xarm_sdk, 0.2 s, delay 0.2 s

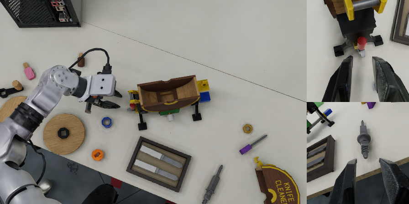R 137 -154 30, 95 -1 -33, -16 -89 -44, 26. L 326 152 90, 20 -70 -69, -96 -27 0, 24. Camera 105 -38 942, 28 11 -95, 37 -93 0
right.set_servo_cartesian([136.8, -153.9, 30.4, -126.6, -56.9, -58.4])
right.set_gripper_position(267)
left.set_servo_cartesian([325.8, 152.3, 90.4, -179.9, -46.4, -74.2])
left.set_gripper_position(247)

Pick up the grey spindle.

right.set_servo_cartesian([155.7, -152.3, 24.7, -126.8, -56.9, -57.5])
right.set_gripper_position(276)
left.set_servo_cartesian([325.9, 152.3, 90.5, -179.8, -46.4, -74.2])
left.set_gripper_position(252)
